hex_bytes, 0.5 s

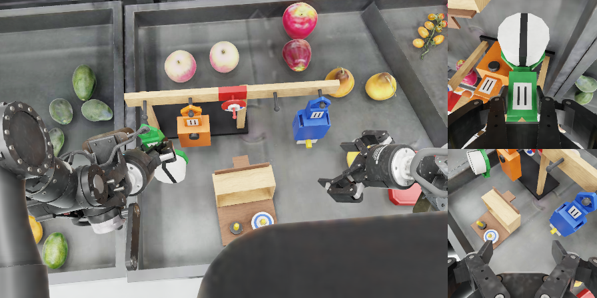R 210 793 243, -49 83 28, 56 5 83, 85. L -143 851 304, 18 74 65, -95 30 -9, 39. Camera 1053, 0 94 33, 100 0 0

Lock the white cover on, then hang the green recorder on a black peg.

8008008008008008000647D4890864784658A28FFF
